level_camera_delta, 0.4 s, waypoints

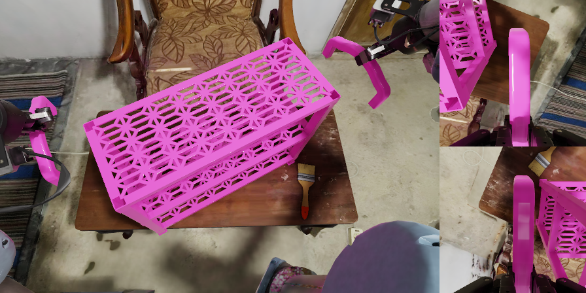R 354 490 463, -19 91 37, -88 0 -47, 19. L -377 481 260, -15 91 39, -93 0 -35, 19. Camera 943, 0 91 42, 100 0 0

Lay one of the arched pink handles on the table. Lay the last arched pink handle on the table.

R513662500500500500481 L447660522500521500481
